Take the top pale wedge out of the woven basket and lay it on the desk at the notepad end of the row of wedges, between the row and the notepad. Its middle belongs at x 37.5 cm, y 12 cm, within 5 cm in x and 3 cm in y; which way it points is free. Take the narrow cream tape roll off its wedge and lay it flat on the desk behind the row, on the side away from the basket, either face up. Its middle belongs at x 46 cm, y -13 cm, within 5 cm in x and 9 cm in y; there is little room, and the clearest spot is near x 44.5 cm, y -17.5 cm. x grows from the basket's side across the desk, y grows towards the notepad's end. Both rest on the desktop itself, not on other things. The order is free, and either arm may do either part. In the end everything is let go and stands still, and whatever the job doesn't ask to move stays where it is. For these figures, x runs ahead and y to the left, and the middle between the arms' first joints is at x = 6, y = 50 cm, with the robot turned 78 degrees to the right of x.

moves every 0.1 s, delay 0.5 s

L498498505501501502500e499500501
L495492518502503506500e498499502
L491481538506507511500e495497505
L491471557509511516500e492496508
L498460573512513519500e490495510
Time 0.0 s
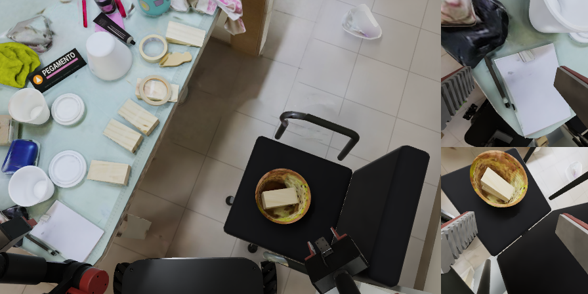C575 R571775252498583556580468550071e603760169 L371748256500595530577481560070e411733230

L511451585515516521500e488493511
L530447591516519521500e487492512
L551449591516522520500e486491513
L570458586515523519500e485490513
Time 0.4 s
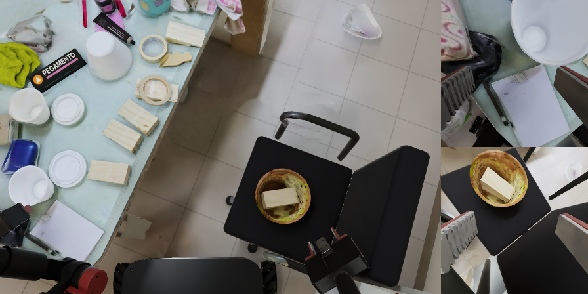C575 R571775252498583556580468550071e603760169 L367740272488591540585489551070e409732232

L584474575513523516500e485490512
L591494562509523513500e486489512
L589514549505521511500e487488511
L579531537501518508500e487488510
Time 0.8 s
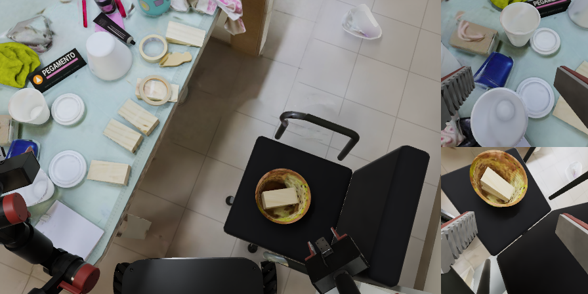C575 R571775252498583556580468550071e603760169 L379718311477572565597508525070e404729237

L565544526498515506500e488489509
L548550519497511505500e489491507
L531550514496508503500e491492506
L518543509496505502500e493494504
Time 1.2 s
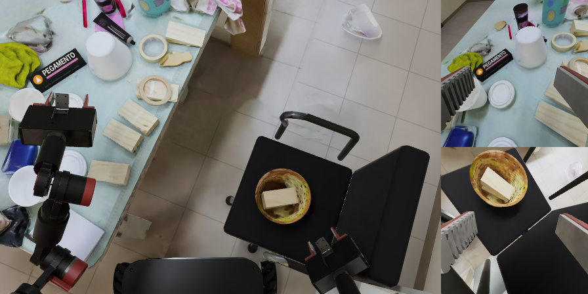C575 R571775252498583556580468550071e603760169 L417714339490558581597525494070e397724242

L509533505497502502500e496495503
L504520503e498497502
L500508501e499499501
hold
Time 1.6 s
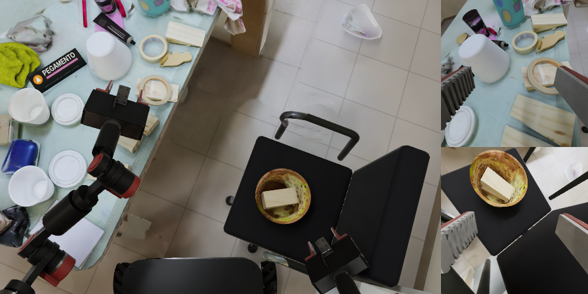C575 R571775252498583556580468550071e603760169 L440733348501560580592530476070e393720245

hold
hold
hold
hold
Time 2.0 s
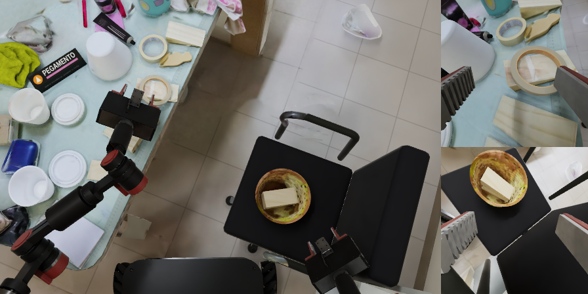C575 R571775252498583556580468550071e603760169 L442743350502563578591531473070e391719247

L501504504500500500461
L500508509500500500461
L500505507500500500471
L500505507501501500483
L500507510501501500494
L500505507e508502498
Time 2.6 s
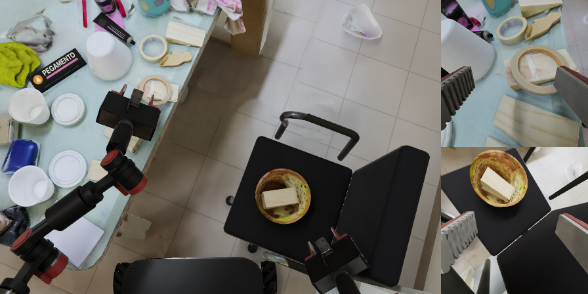C575 R571775252498583556580468550071e603760169 L442744351501563578591531473061e391718247

L500505507e508502497
L502508509
L500506507
L500506507501500500500
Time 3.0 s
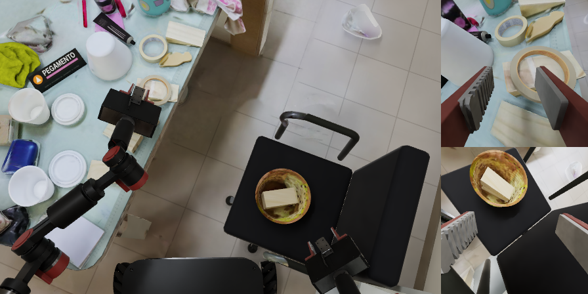C575 R571775252498583556580468550071e603760169 L442747355502562578591532473035e393718247

L500508510
L499506507
L500505505
L499509507
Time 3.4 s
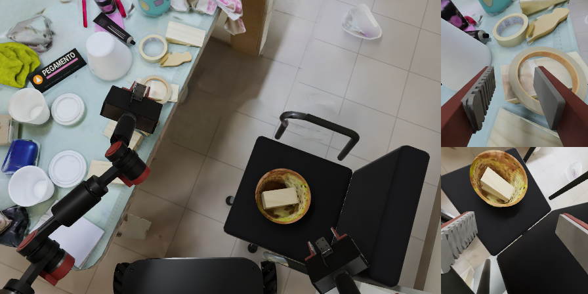C575 R571775252498583556580468550071e603760169 L441750358501562578591532473034e395717246

L499509507
L499507506
L499506504
L500505503
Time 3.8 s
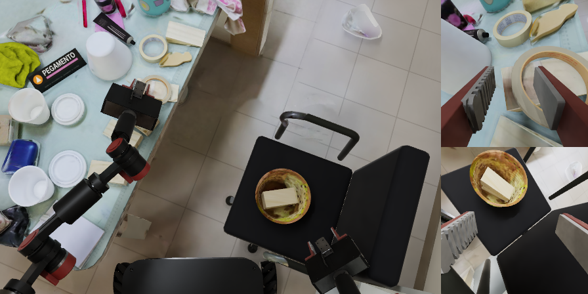C575 R571775252498583556580468550071e603760169 L442752361502561579591532473033e397716246

L500502502501500501466
L500500501501500501466
L500500500500500500476
L500500500500500500488
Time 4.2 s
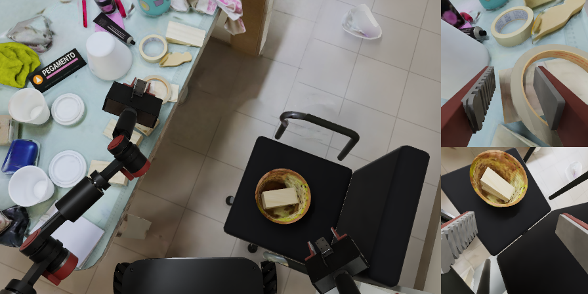C575 R571775252498583556580468550071e603760169 L441756363502561579591532473033e398715246

L500500500500501500489
L500500500500501500489
hold
L499485500499500496490
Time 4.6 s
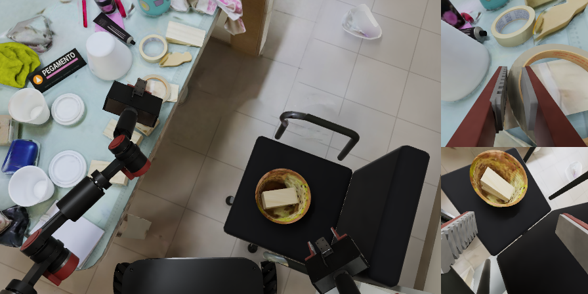C575 R571775252498583556580468550071e603760169 L441756364501561579591532474011e399714246

L499470500499500491490
L488458498499500487490
L477454494499500485490
L472459494499500486490
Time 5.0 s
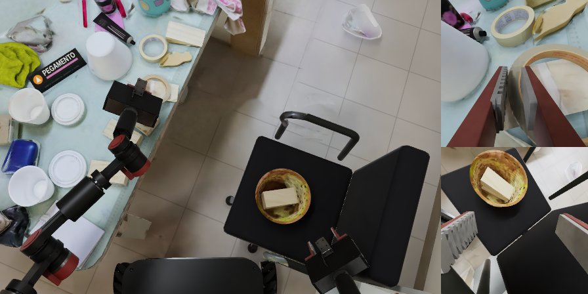C575 R571775252498583556580468550071e603760169 L441756364502561579591533473011e397714247

L473465494499501487490
L483481496499500493490e487505499
L494496499e500504498
hold
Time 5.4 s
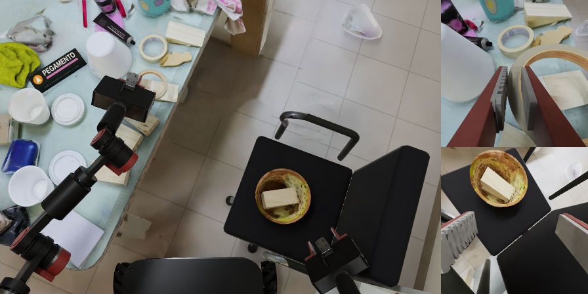C575 R571775252498583556580468550071e603760169 L437739363513561578595516473011e390715248

hold
hold
L481517501500496499490e491515495
L439554500500486497490e474543481
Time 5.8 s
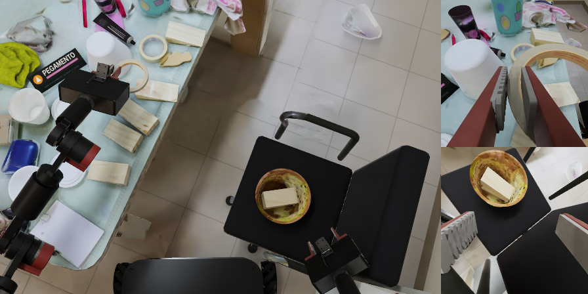C575 R571775252498583556580468550071e603760169 L430730361520559578596504472011e381717248

L407581492500479497490e462561466
L422569486500483500490e469550468
L466530491500493501490e486522484
L494505498
hold
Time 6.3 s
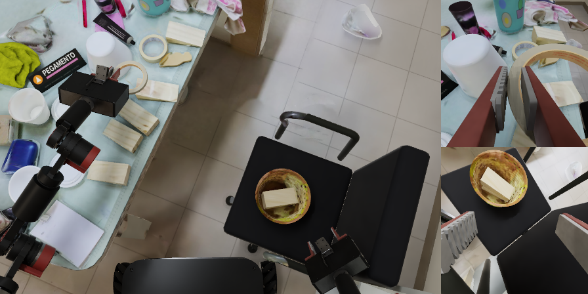C575 R571775252498583556580468550071e603760169 L419739362514558580598502481011e378723245

hold
hold
hold
L500506500
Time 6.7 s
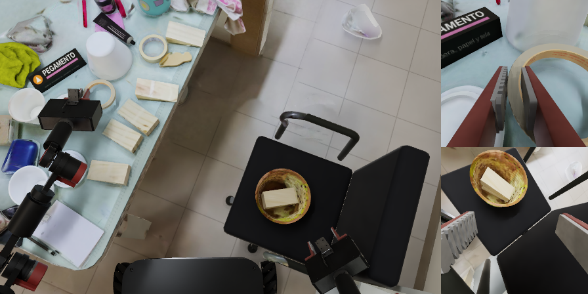C575 R571775252498583556580468550071e603760169 L398758358501560580600502497011e369737237

L500511500
L500513499
L500514499
L500514500501500500490
L500513500
L500510499
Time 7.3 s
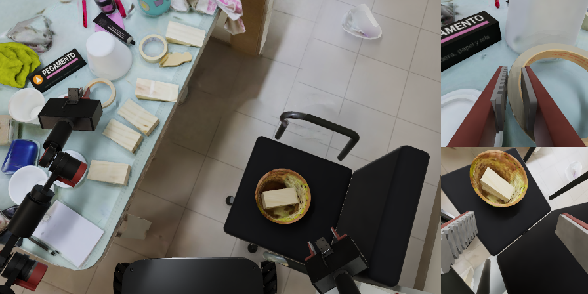C575 R571775252498583556580468550071e603760169 L399759358502559581600502496011e370738236

L500506499
L500505500
L500506500
L500503500500500500516
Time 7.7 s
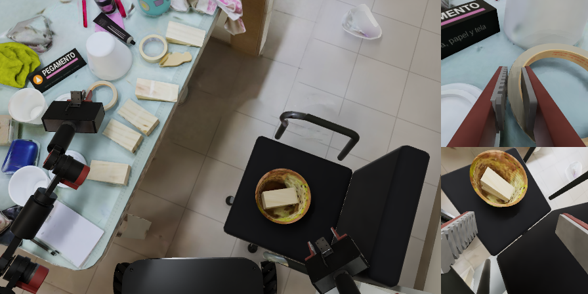C575 R571775252498583556580468550071e603760169 L399764358502558582600502496011e370739235

L500501500500500500516
L500500500500500500511
hold
hold
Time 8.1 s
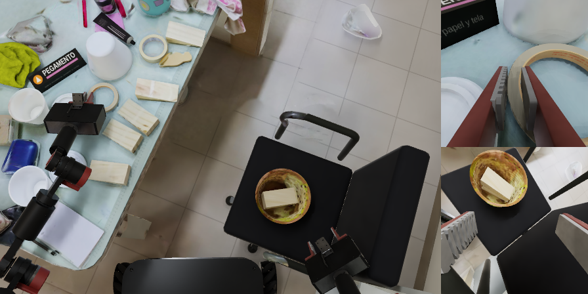C575 R571775252498583556580468550071e603760169 L399766358502558582600502496011e370740234

hold
L500489500
L500478500
L500466493
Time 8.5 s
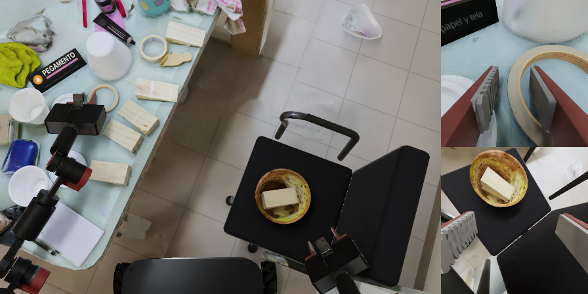C575 R571775252498583556580468550071e603760169 L399766358502558582600502496026e370740234

L499459487
L499458481
L499460476
L499468478
L499473482
L500486490
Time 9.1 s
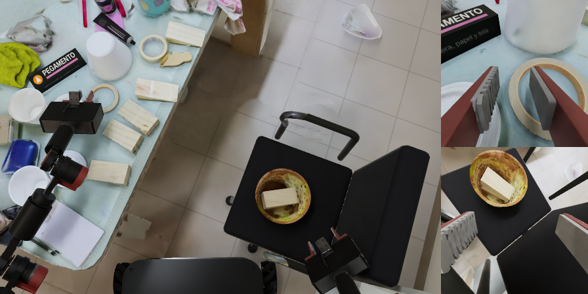C575 R571775252498583556580468550071e603760169 L399755355502559581600502497026e369739235

L501496497
L500500500
hold
R501500502e499501501
